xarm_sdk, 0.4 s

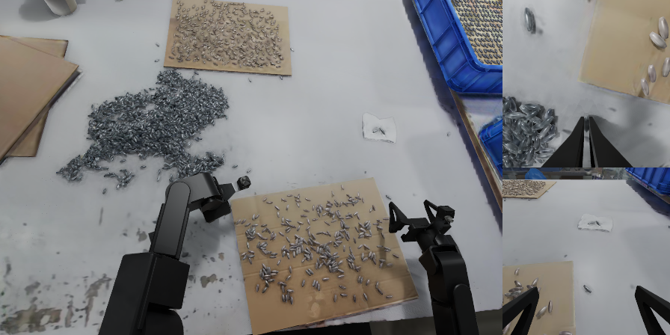R 444 -234 92, 94 0 -35, 0 -100 1, 99. L 487 282 27, 6 -18 -98, -93 -36 1, 5. Camera 259 284 820, 39 -12 -91, -8 -99 10
right.set_servo_cartesian([444.4, -234.3, 92.1, 178.7, -69.4, 1.1])
right.set_gripper_position(841)
left.set_servo_cartesian([487.0, 281.8, 26.7, 179.4, -10.7, -68.7])
left.set_gripper_position(44)

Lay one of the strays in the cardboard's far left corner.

right.set_servo_cartesian([443.3, -235.3, 90.0, 178.7, -69.4, 1.2])
right.set_gripper_position(840)
left.set_servo_cartesian([492.5, 262.0, 40.1, 179.9, -12.1, -52.0])
left.set_gripper_position(0)
